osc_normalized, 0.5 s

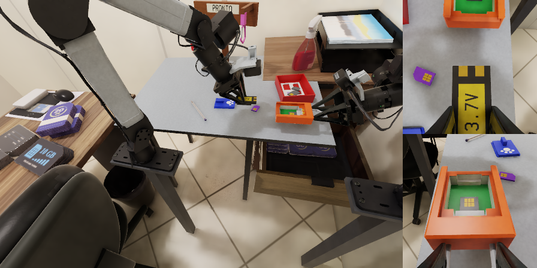R 221 -157 54, -3 91 -42, 100 3 -1, 40. L 218 59 95, 2 -56 -83, -100 -5 1, 29. Camera -241 4 438, 62 29 -73, 28 -95 -14

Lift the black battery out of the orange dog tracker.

[0.002, 0.006, 0.005, 0.011, -0.010, -0.001, 1.00, -0.023, 0.146, -0.317, 0.017, 0.039, 0.007, 0.54]
